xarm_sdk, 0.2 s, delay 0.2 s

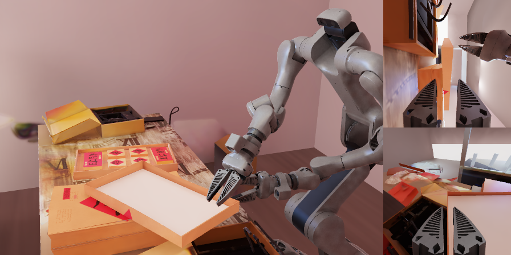R 583 225 236, 72 35 -61, 44 -90 0, 31. L 444 61 156, 100 0 3, -3 0 100, 65. Base. Camera 1083 1329 919, -33 -88 -34, -93 36 0
right.set_servo_cartesian([583.2, 224.6, 236.3, 179.7, -52.6, 26.2])
right.set_gripper_position(219)
left.set_servo_cartesian([444.4, 60.7, 155.6, 88.2, 0.1, 90.0])
left.set_gripper_position(462)
base.move(0.0, 0.0, 0.0)

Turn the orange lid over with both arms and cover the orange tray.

right.set_servo_cartesian([583.3, 225.7, 234.1, 179.7, -52.6, 26.3])
right.set_gripper_position(225)
left.set_servo_cartesian([446.7, 61.1, 156.1, 88.2, 0.0, 90.0])
left.set_gripper_position(465)
base.move(1.0, 1.8, 0.0)
